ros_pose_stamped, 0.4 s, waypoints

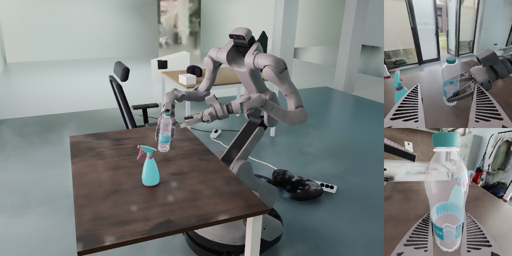R 503 -81 146, 62 66 -42, 76 -64 11, 73. L 433 1 252, 64 -70 -32, -74 -67 -2, 119. Base. Camera 1506 1319 838, -61 -71 -34, -76 65 0
right_pose: {position: {x: 0.5033, y: -0.0814, z: 0.1464}, orientation: {x: -0.751, y: -0.381, z: -0.506, w: 0.186}}
right_gripper: {position: 0.0728}
left_pose: {position: {x: 0.4326, y: 0.0008, z: 0.2525}, orientation: {x: 0.741, y: -0.337, z: 0.535, w: 0.227}}
left_gripper: {position: 0.1190}
base: {forward: 0.0000, left: 0.0000, turn_left: 0.000}

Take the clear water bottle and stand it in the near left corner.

right_pose: {position: {x: 0.5040, y: -0.0739, z: 0.1465}, orientation: {x: -0.746, y: -0.391, z: -0.505, w: 0.188}}
right_gripper: {position: 0.0676}
left_pose: {position: {x: 0.4275, y: -0.0016, z: 0.2524}, orientation: {x: 0.741, y: -0.336, z: 0.534, w: 0.230}}
left_gripper: {position: 0.1197}
base: {forward: -0.0001, left: 0.0000, turn_left: 0.000}
